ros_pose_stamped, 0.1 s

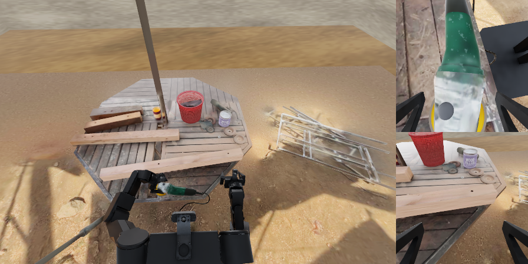R 402 -265 264, 93 0 -37, -1 -100 -1, 99. L 405 175 78, -11 -62 -78, -98 19 -1, 89. Camera -78 -49 1243, 64 -2 -77, -3 -100 0
right_pose: {position: {x: 0.4017, y: -0.2648, z: 0.2636}, orientation: {x: -0.829, y: 0.005, z: -0.560, w: 0.001}}
right_gripper: {position: 0.0991}
left_pose: {position: {x: 0.4050, y: 0.1748, z: 0.0784}, orientation: {x: 0.601, y: -0.727, z: 0.214, w: 0.253}}
left_gripper: {position: 0.0891}

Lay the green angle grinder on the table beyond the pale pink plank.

right_pose: {position: {x: 0.4017, y: -0.2649, z: 0.2636}, orientation: {x: -0.829, y: 0.005, z: -0.560, w: 0.001}}
right_gripper: {position: 0.0990}
left_pose: {position: {x: 0.4023, y: 0.1660, z: 0.0650}, orientation: {x: 0.604, y: -0.721, z: 0.216, w: 0.262}}
